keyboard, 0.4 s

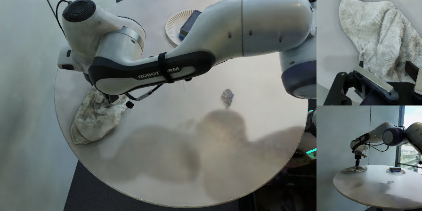R -187 668 385, -8 100 1, 69 6 -72, 88. Camera 697, 0 89 45, 100 0 0

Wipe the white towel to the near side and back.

-
